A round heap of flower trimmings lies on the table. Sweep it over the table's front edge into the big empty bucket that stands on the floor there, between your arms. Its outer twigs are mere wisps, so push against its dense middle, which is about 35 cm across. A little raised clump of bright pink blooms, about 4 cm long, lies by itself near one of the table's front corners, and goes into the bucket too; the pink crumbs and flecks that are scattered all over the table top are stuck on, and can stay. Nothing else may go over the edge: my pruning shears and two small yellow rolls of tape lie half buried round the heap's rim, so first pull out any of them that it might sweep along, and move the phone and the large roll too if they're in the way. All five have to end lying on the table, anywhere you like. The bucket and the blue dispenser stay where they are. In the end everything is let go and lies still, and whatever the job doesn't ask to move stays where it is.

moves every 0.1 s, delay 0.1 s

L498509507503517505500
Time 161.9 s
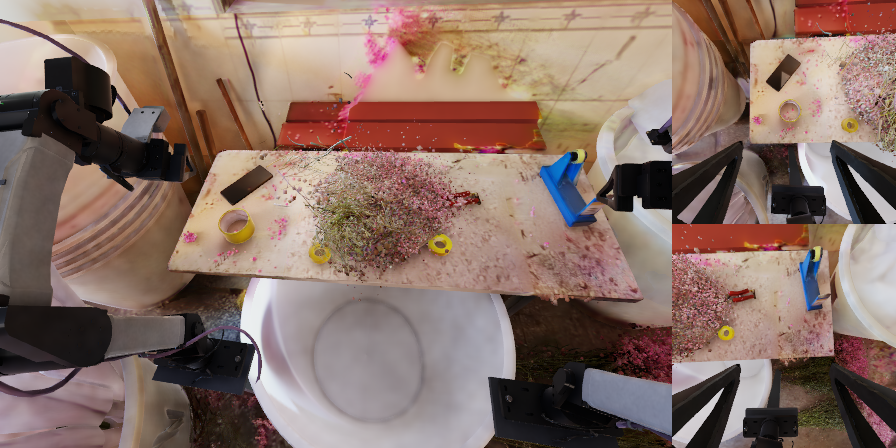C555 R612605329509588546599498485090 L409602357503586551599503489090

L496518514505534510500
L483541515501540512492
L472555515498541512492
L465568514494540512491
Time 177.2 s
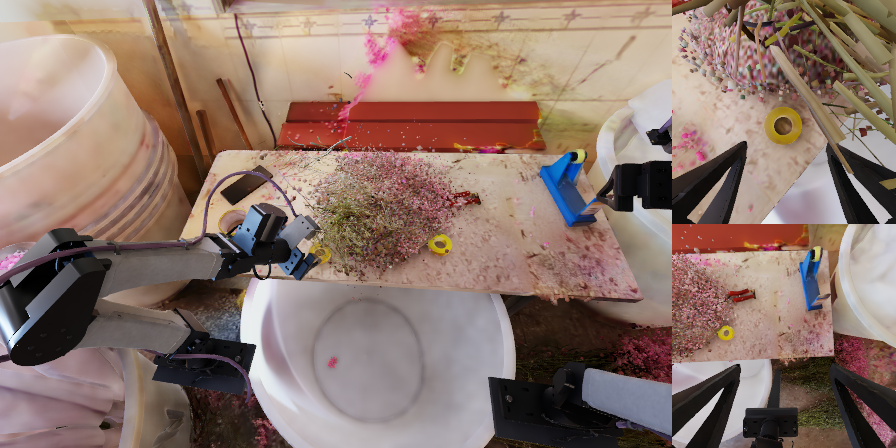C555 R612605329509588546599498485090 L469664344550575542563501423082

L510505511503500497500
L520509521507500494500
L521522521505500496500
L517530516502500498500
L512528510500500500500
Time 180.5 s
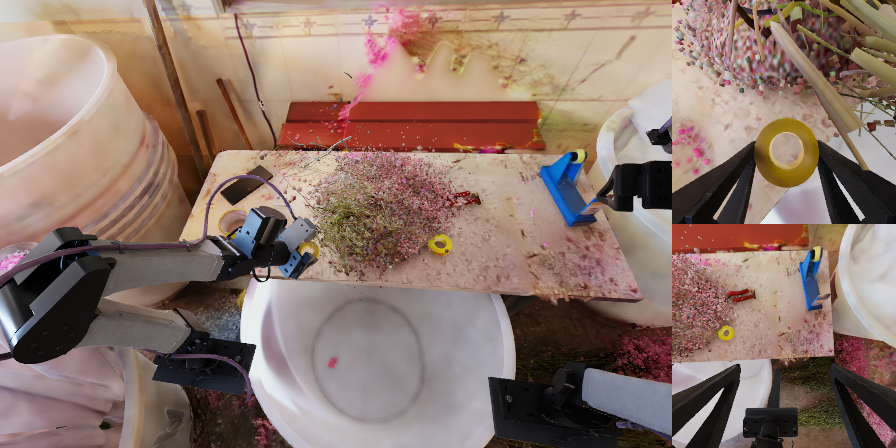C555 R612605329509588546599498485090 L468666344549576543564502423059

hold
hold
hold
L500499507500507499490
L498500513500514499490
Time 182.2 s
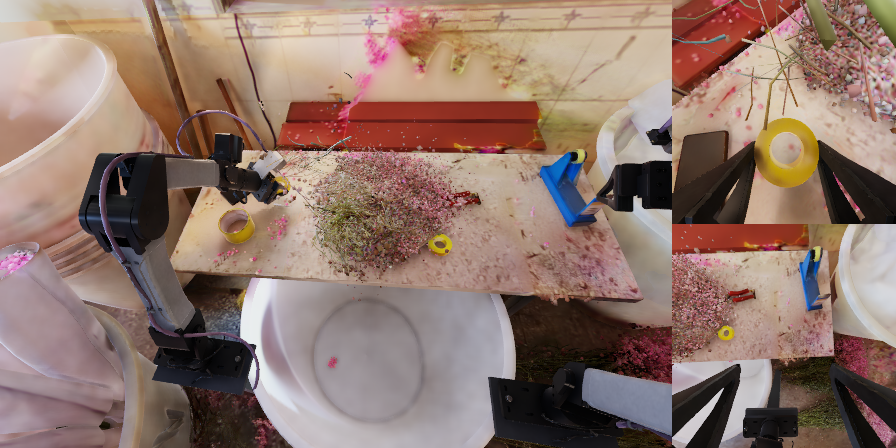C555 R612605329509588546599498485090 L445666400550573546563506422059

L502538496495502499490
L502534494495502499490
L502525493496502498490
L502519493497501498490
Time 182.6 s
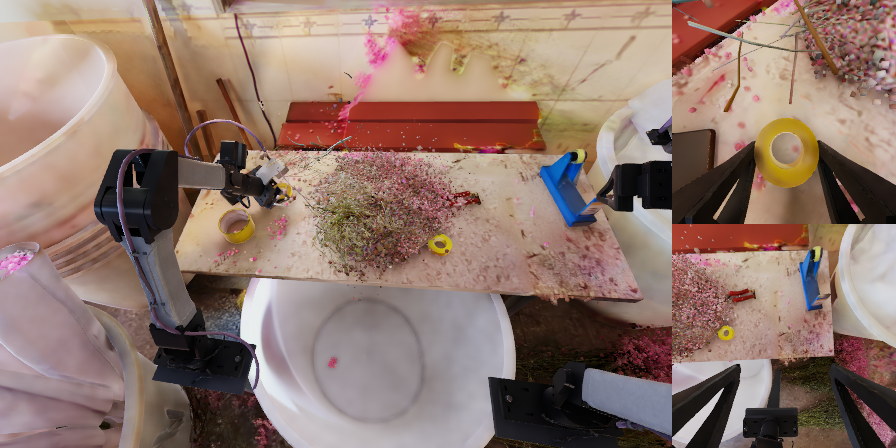C555 R612605329509588546599498485090 L445673401550575543562504422059

L503515493497501498490
L503515493496501498490
L502516491496501499490
L503516491496501499490
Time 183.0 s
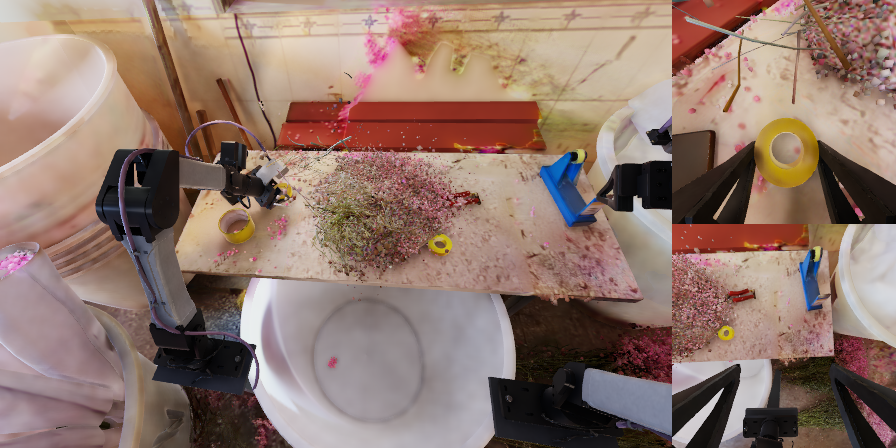C555 R612605329509588546599498485090 L445674401551575544562504421059

L502515492496501499490
L502512493497501499490
L502506496
hold
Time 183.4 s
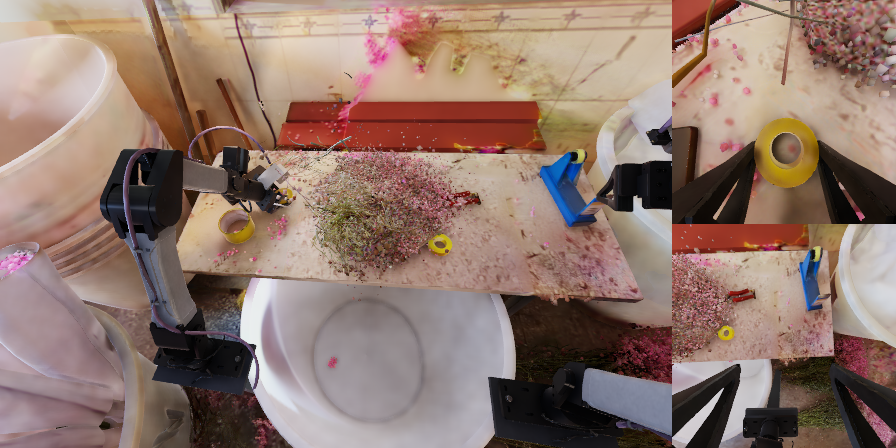C555 R612605329509588546599498485090 L445678399551576541561501421059

hold
hold
hold
R492502516508493499500 L499502495497500501522
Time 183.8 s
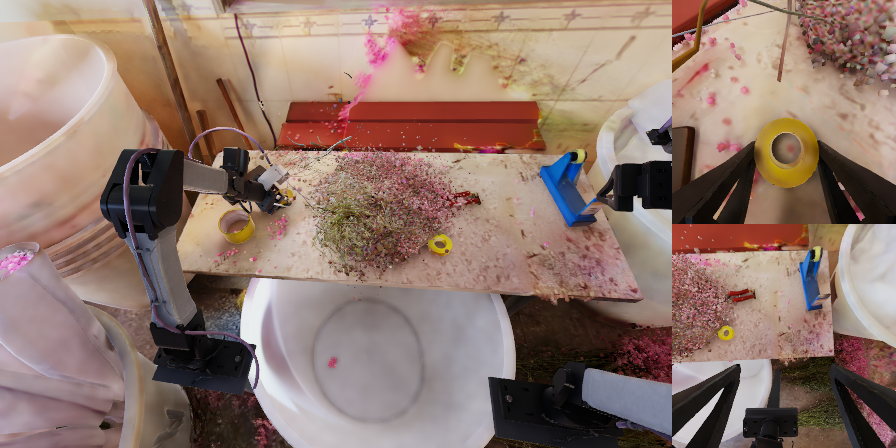C555 R612605329509588546599498485090 L445678399552575541561501421059

R484503532515485497500 L499505490494500501522
R467521536517477498500 L500494489493500500517
R453532535517471499500 L501481489494501499500
R446540531516469500500 L502461496498502498500
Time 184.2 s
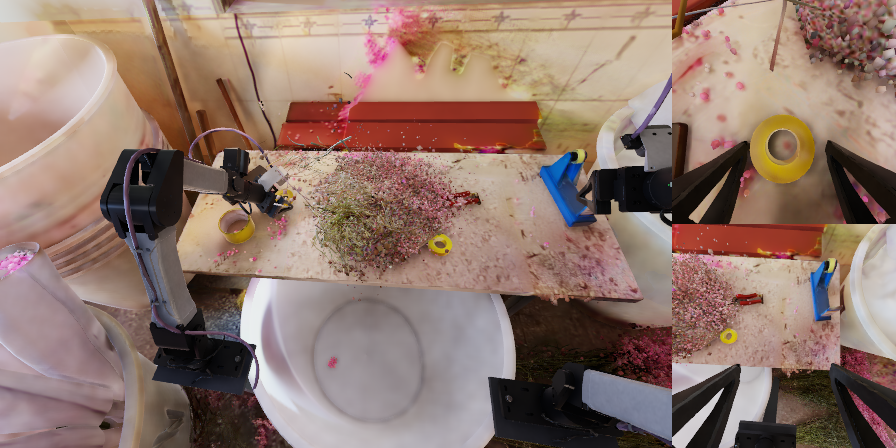C555 R607612334503585553600498498090 L445679397552577538561498421080

R444539532516468501500 L501444502502502496500
R444538534517468501495 L499434510507501496507
R443538534518467501495 L496434514509500496507
R442541532517467502500 L495449510507500497506
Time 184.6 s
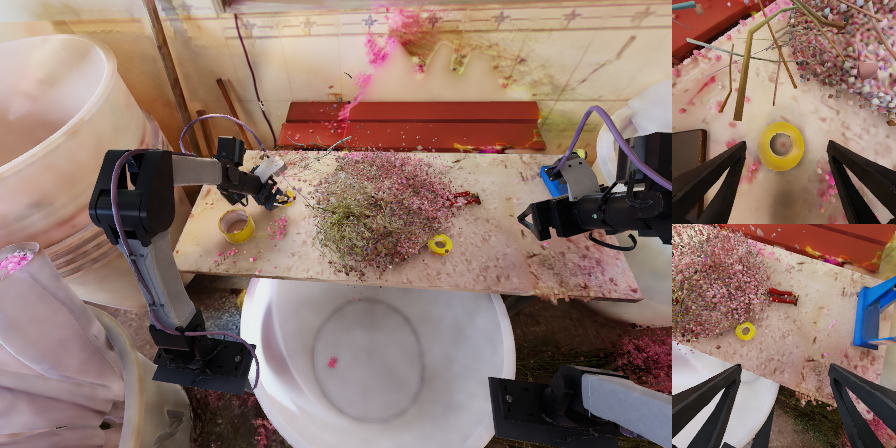C555 R589631341484581556596499529087 L446667398555574538560497420085

R441546530515468502500 L495462507505500498500
R444549525511470503500 L496475503
R447550519509471503500 L497480502
R456544514506476503500 L498480502
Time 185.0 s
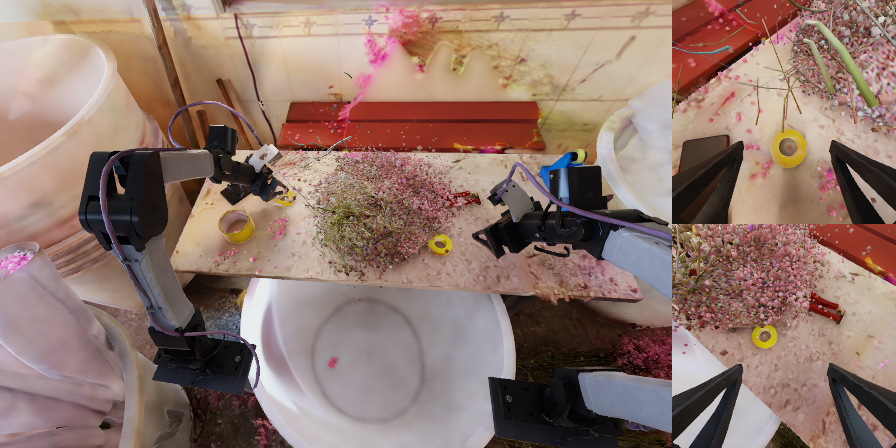C555 R572650346465578552583499556085 L445660400557572540560498420089

R462539510504480503500 L498480503503500500500
R472527506503485503500 L498480504504500500500
R479520503502489503500 L498481504504500500500
R487510500501493502500 L498487503
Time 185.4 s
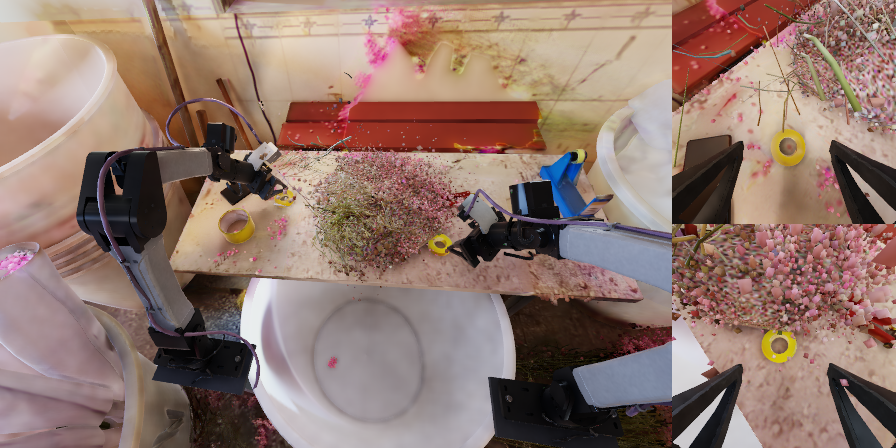C555 R562664349456578545572500570085 L444658400557571541560499420089

R490505499501495502500 L499495500
R492502497501496502500 L500502499
R494502497500496502500 L500504498
R494503496499497502500 L500504499
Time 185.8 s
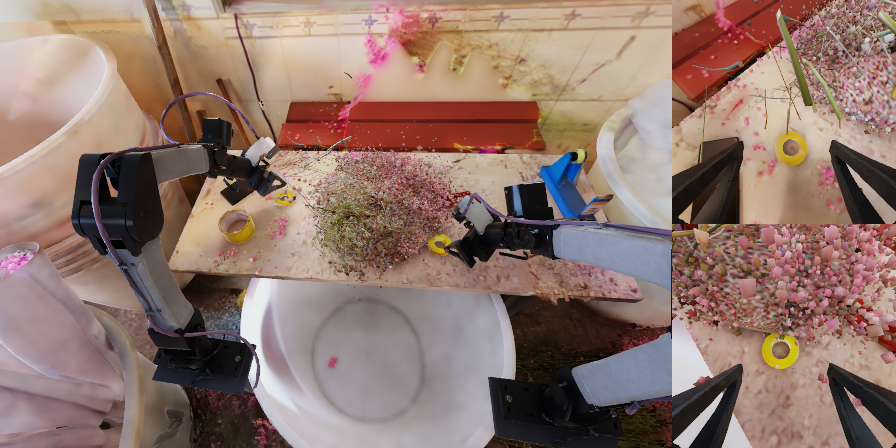C555 R561665350455577545570499572085 L444654401557570543560501420089

R494503495499497502500 L500503499
R495503496499498502500 L500503499
R497503497 L500503499
R498502498 L500503499
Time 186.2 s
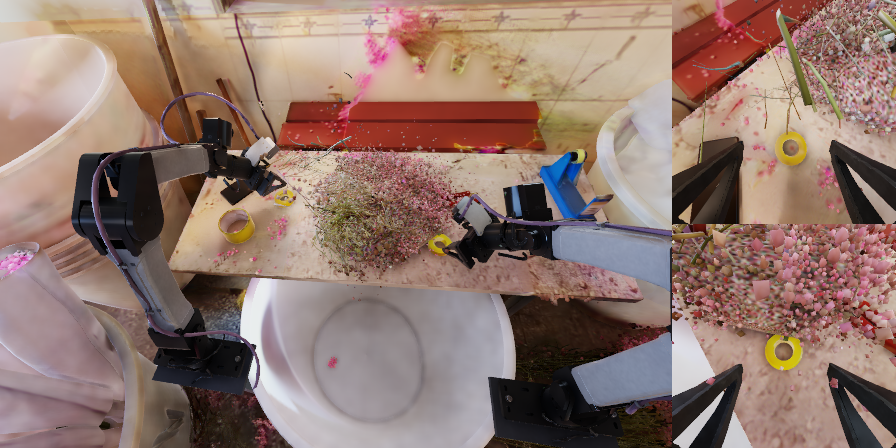C555 R560665349453576544568500573085 L444654401557570543560501420089

L500503499
L500503499
L500503500
L500503499
L500503499
R496507511503501500500 L500503499
R491514522507502501500 L500503500
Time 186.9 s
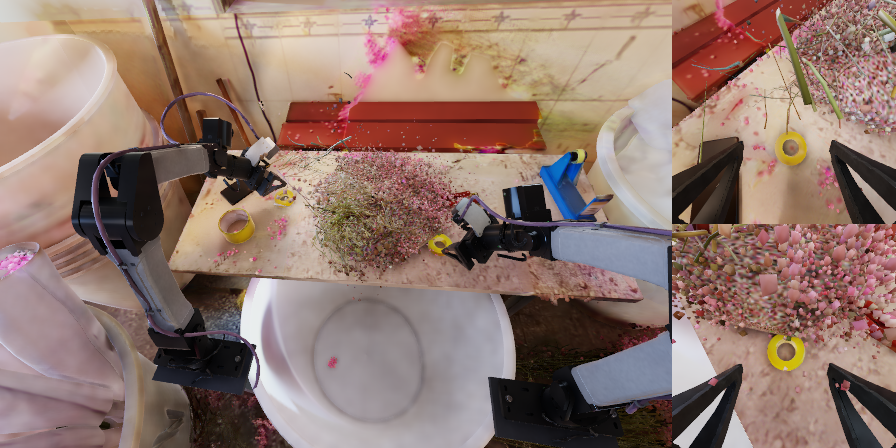C555 R559666349452576544568501574085 L444655401557570543560501420089

R488525521504501500500 L500502500
R490530516
R494526511500502499500
R496522508499503499500
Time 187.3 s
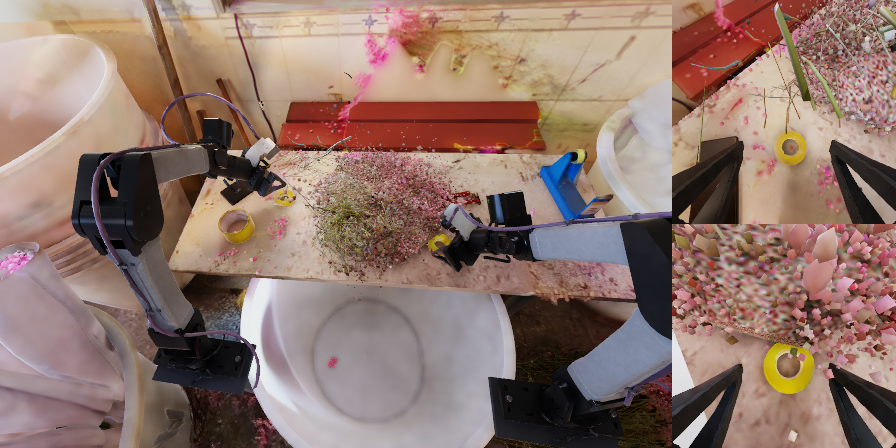C555 R555675352450575543566501576085 L444655401557570543560500420089

R499512507499503499500
R501504507501503499500
R503498508502504499500
R503498508501504499500
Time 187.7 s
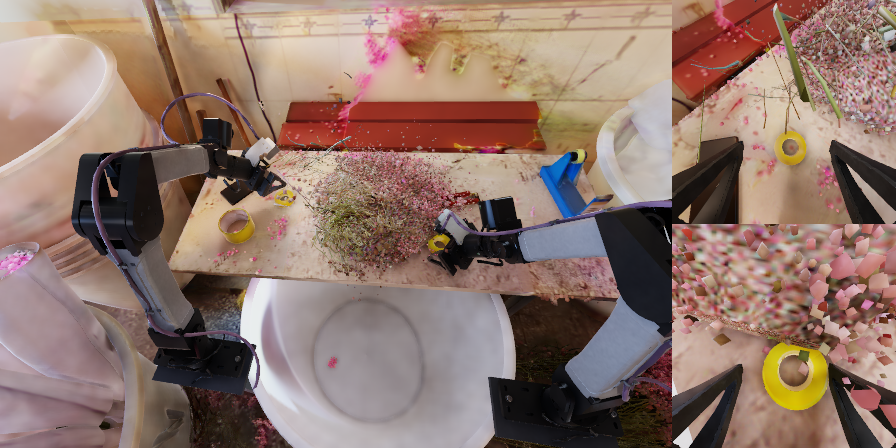C555 R553680352450576541565502576085 L444655401557570543560501420089

R504499506501504499500
R504499505500503499500
R503499505
R502499504
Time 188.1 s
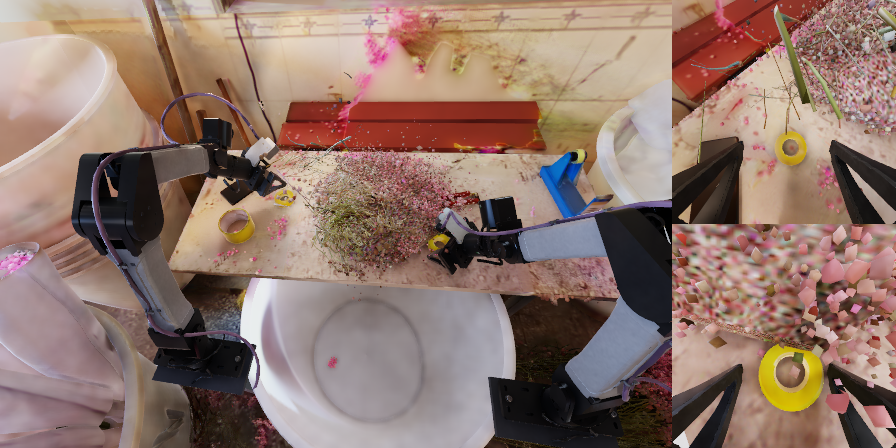C555 R554680353451576542566501575085 L444655401557570543560501420089

R502499504
R501499503
hold
hold
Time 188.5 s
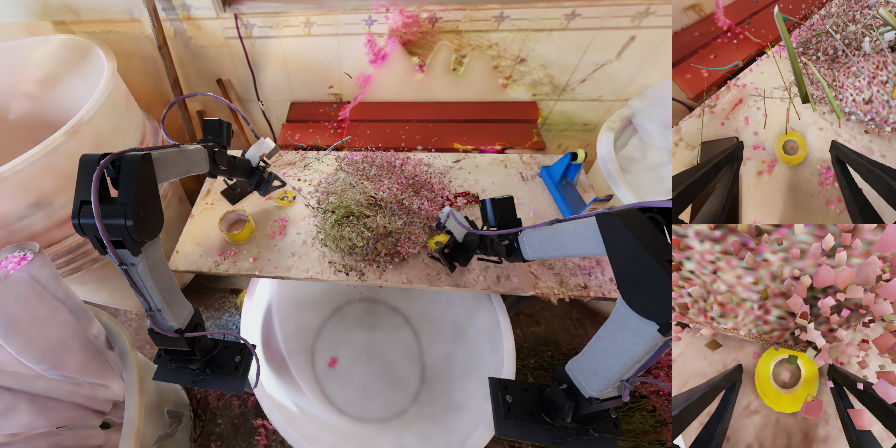C555 R554679354452576543567500574085 L444655401557570543560501420089

hold
R499502495499498500460
R498504492498496500460
R508503478494497499479
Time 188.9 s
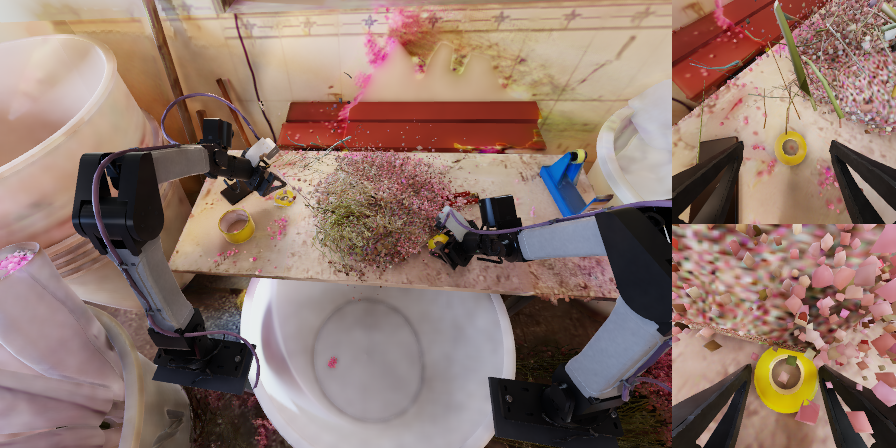C555 R554679354452576543567500574063 L444655401557570543560500420089

R518502465490499499487
R519485467492499500487
R518468475497500500487
R509461489503498501490
